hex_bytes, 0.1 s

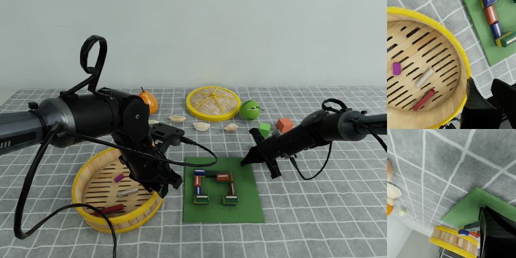R 152 488 380, -60 79 9, 31 34 -89, 0. L -79 410 250, 11 99 -1, 86 -10 -50, 30. Camera 507, 0 68 73, 100 0 0

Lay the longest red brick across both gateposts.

800800800800800800FFF7BB7797F78207FD717B36
